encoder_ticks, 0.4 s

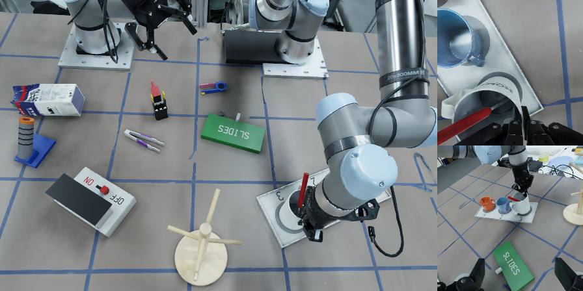R joints 95 -116 137 -150 -52 -18, 363 -39 328, 43 66 -62, 67 -69 -27, 88. L joints -88 -124 -82 -64 91 -80, 693 266 95, -2 0 -100, 99 -14 -2, 4. Camera 881 -1 772, -51 8 -86, 2 100 8
3134,727,3605,339,1458,1847,88,1048,635,1118,1320,3078,1141,4

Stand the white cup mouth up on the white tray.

3134,727,3605,339,1458,1847,88,1051,636,1112,1325,3072,1144,36
